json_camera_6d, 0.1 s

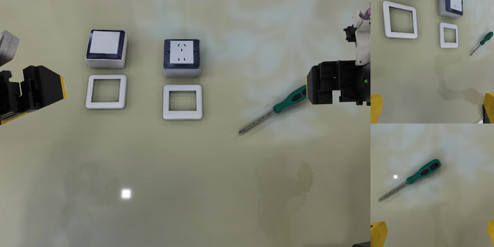R 273 -62 614, 0 -3 100, 100 -3 0, 93. L -233 -38 595, 56 -1 83, 81 -22 -54, 94. Camera 730, 0 -43 -90
{"right": {"position": [0.273, -0.062, 0.614], "rotation": [-0.033, -0.999, -0.031, 0.999, -0.033, 0.002], "gripper": 0.093}, "left": {"position": [-0.233, -0.038, 0.595], "rotation": [-0.192, -0.975, 0.114, 0.809, -0.223, -0.544], "gripper": 0.094}}

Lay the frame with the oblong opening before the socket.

{"done": true}
